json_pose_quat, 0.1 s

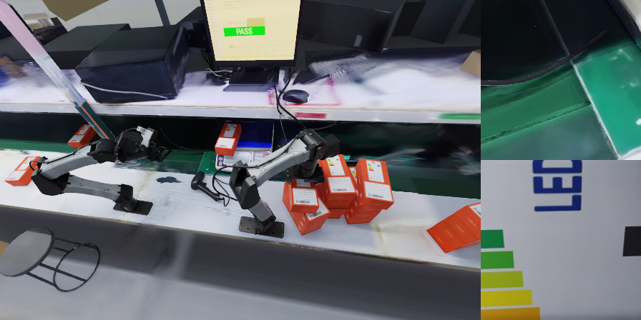R 127 -478 205, 9 1 -100, 12 -99 0, 88. L 204 160 244, 78 -26 -57, -31 -95 1, 98. Camera -341 -395 905, 60 20 -77, 20 -98 -10
{"right": {"position": [0.127, -0.478, 0.205], "rotation": [0.001, -0.997, -0.059, -0.044], "gripper": 0.088}, "left": {"position": [0.204, 0.160, 0.244], "rotation": [0.077, 0.875, -0.137, 0.458], "gripper": 0.098}}

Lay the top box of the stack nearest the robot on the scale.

{"right": {"position": [0.135, -0.482, 0.216], "rotation": [-0.016, -0.998, 0.036, -0.055], "gripper": 0.047}, "left": {"rotation": [0.078, 0.875, -0.137, 0.457]}}
